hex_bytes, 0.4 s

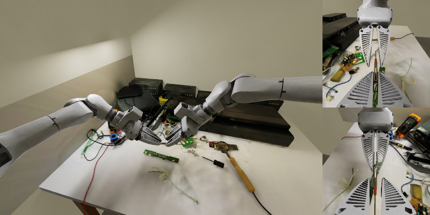R 34 480 444, -61 79 4, 6 0 100, 31. L -13 483 444, 81 59 -5, -7 0 -100, 9. Base. Camera 586, 0 54 84, 100 0 0

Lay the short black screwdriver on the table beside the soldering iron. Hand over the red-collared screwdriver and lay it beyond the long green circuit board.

7EF7F083A8018027F4FFF7F77F37FF800800800FFF800800800
